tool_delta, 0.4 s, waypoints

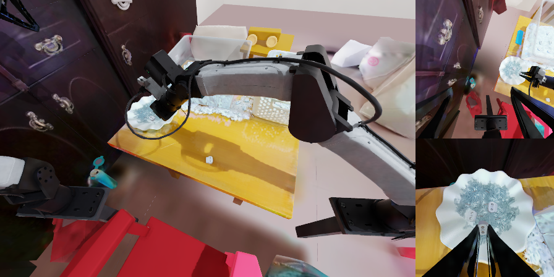R -183 383 401, -59 73 34, 50 0 87, 15. L -425 106 385, 1 87 50, 100 2 -5, 98. Camera 424, -3 81 59, 100 3 0

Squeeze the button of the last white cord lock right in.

R503499499499501499515 L500500500
